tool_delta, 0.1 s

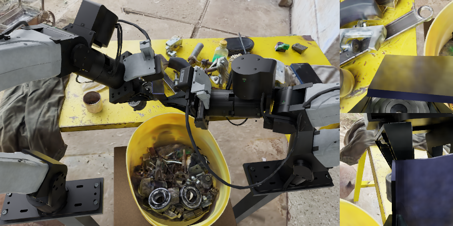R 25 421 326, -92 32 23, 14 -27 95, 2. L -26 437 373, 67 71 23, 12 20 -97, 38. Camera 567, 5 82 57, 100 -6 0

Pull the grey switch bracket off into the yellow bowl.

R489496492502497500498 L497501499500499499462
